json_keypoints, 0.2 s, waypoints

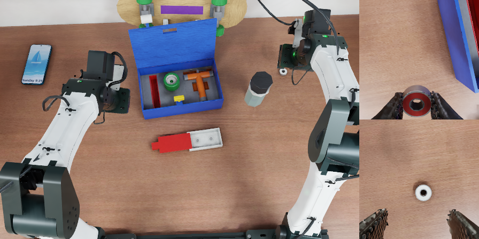R 519 -328 95, 43 -6 -90, -15 -99 0, 54. L 392 197 113, 35 -5 -94, -14 -99 0, 25. Camera 23 20 891, 37 0 -93, -3 -100 -1
{"right": {"points": [467.2, -321.0, 203.2, 524.4, -291.7, 95.3, 513.5, -364.6, 95.0]}, "left": {"points": [350.3, 203.0, 224.9, 389.2, 175.0, 112.6, 395.3, 219.9, 112.6]}}

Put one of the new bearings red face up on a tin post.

{"right": {"points": [464.2, -324.9, 176.3, 515.5, -295.3, 65.7, 504.0, -367.6, 65.2]}, "left": {"points": [325.8, 179.6, 237.2, 370.1, 160.8, 126.8, 374.0, 180.4, 126.8]}}
